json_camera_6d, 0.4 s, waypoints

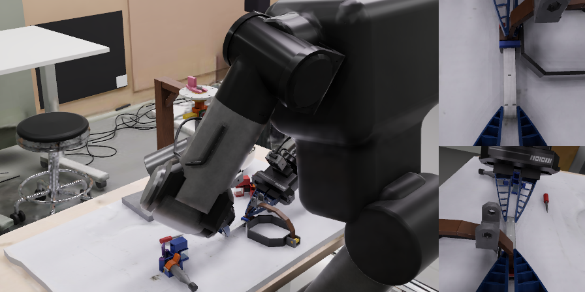R 76 163 1475, -66 60 -45, -74 -42 52, 5. L 10 204 1416, 35 62 70, 75 26 -61, 14. Camera 768, 0 -92 -40
{"right": {"position": [0.076, 0.163, 1.475], "rotation": [-0.126, -0.680, -0.722, -0.741, -0.419, 0.524], "gripper": 0.005}, "left": {"position": [0.010, 0.204, 1.416], "rotation": [0.561, -0.741, 0.369, 0.749, 0.263, -0.608], "gripper": 0.014}}

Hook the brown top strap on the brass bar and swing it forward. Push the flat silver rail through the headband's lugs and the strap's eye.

{"right": {"position": [0.076, 0.163, 1.476], "rotation": [-0.126, -0.680, -0.722, -0.741, -0.420, 0.525], "gripper": 0.000}, "left": {"position": [0.016, 0.201, 1.421], "rotation": [0.559, -0.743, 0.367, 0.748, 0.261, -0.610], "gripper": 0.000}}
